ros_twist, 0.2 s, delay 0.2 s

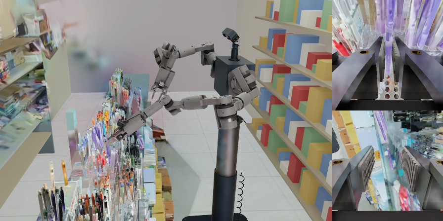R 421 -46 307, 37 -9 -92, 90 -19 38, 33. L 678 504 282, 80 0 -59, 1 -100 1, 8. Camera 556 1836 912, -10 -93 -34, -99 10 0

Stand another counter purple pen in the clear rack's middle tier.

right_twist: {linear: {x: 0.064, y: -0.020, z: -0.128}, angular: {x: -0.01, y: 0.32, z: 0.16}}
right_gripper: {position: 0.034}
left_twist: {linear: {x: 0.000, y: 0.000, z: 0.000}, angular: {x: -0.01, y: -0.01, z: 0.00}}
left_gripper: {position: 0.002}
